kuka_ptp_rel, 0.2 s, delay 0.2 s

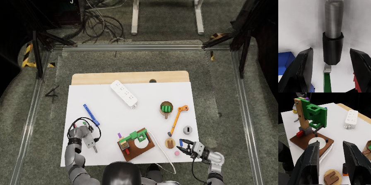R joints 7 -63 13 26 63 -37 78, 195 -238 219, 45 86 -24, 89 -46 0, 31. L joints -48 43 -36 54 91 -49 -28, 302 265 34, 18 11 -98, -44 90 2, 49. Camera 65 -42 1196, 38 0 -92, -3 -100 -1

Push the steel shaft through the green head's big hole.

R: GRIP(31.3)
L: PTP_REL {A1 -0.69, A2 -0.30, A3 -0.30, A4 1.00, A5 0.26, A6 -0.32, A7 0.20}
L: GRIP(4.7)
